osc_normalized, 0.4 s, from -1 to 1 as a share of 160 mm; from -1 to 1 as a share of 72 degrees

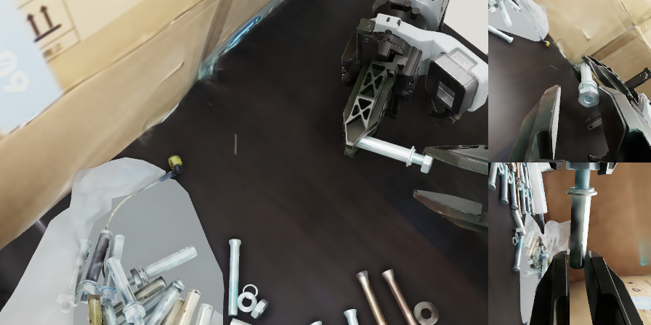R 270 -130 100, 89 45 -1, 8 -13 99, 10. L 248 -65 110, 43 -89 -17, -56 -41 72, 29. Camera 503 12 562, -29 -35 -89, -77 64 0

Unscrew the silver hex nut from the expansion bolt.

[0.001, 0.001, -0.001, 0.000, 0.000, 0.000, 1.00, 0.004, 0.000, 0.006, 0.248, -0.549, -0.094, 0.25]
